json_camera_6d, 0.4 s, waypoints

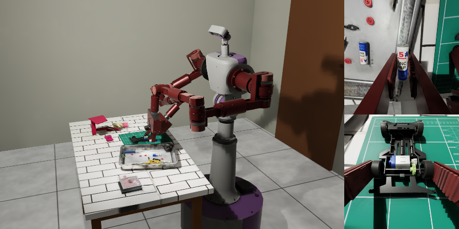R -147 138 2023, -68 73 1, -34 -32 88, 75. L -109 142 1865, -7 92 38, -26 -38 89, 13. Camera 847, 0 -94 -34
{"right": {"position": [-0.147, 0.138, 2.023], "rotation": [-0.648, -0.601, -0.468, -0.338, -0.324, 0.884], "gripper": 0.075}, "left": {"position": [-0.109, 0.142, 1.865], "rotation": [-0.963, 0.039, -0.268, -0.262, -0.382, 0.886], "gripper": 0.013}}

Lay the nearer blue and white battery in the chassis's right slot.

{"right": {"position": [-0.147, 0.138, 2.024], "rotation": [-0.649, -0.600, -0.468, -0.337, -0.324, 0.884], "gripper": 0.068}, "left": {"position": [-0.198, 0.119, 1.976], "rotation": [-0.931, -0.039, -0.362, -0.299, -0.483, 0.823], "gripper": 0.007}}
